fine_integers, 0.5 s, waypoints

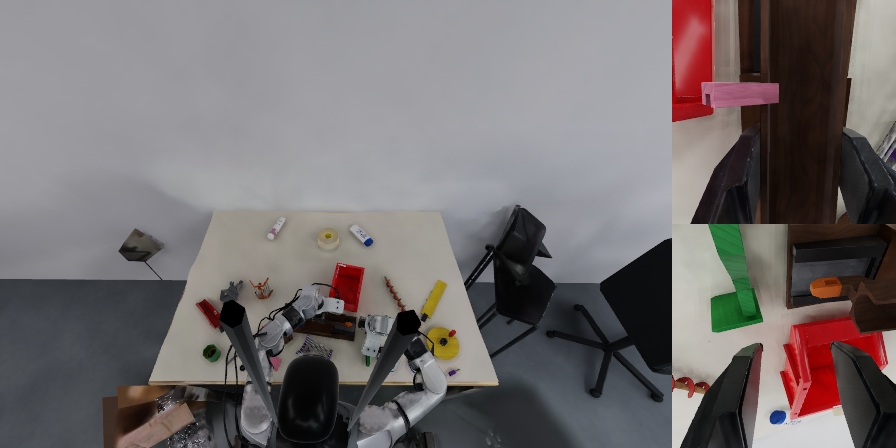R 311 -137 123, 34 23 -91, 7 96 27, 36. L 348 7 79, -2 -24 -97, -100 8 0, 37. Camera -49 -47 1061, 65 3 -76, 6 -100 1
31140,-13708,12302,1688,27775,3651,3568,34849,656,7883,20047,-21717,2420,3690

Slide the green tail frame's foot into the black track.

32341,-15468,7419,193,27982,41,3620,34867,650,7898,20057,-21718,2417,0
